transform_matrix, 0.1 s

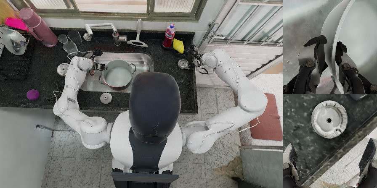R 516 -300 80, 34 33 -88, 71 -71 1, 106. L 513 330 -53, 30 -45 -84, -30 -88 37, 12. Camera -34 24 1074, 29 1 -96, 4 -100 0
right matrix: 0.622 0.708 0.335 0.516 0.627 -0.706 0.329 -0.300 0.470 0.006 -0.883 0.080; gripper: 0.106
left matrix: 0.908 -0.296 0.296 0.513 -0.140 -0.881 -0.452 0.330 0.394 0.369 -0.841 -0.053; gripper: 0.012

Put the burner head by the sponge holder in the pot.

right matrix: 0.622 0.708 0.336 0.526 0.627 -0.706 0.328 -0.293 0.469 0.006 -0.883 0.059
left matrix: 0.898 -0.306 0.317 0.516 -0.136 -0.877 -0.461 0.329 0.419 0.371 -0.829 -0.066; gripper: 0.000
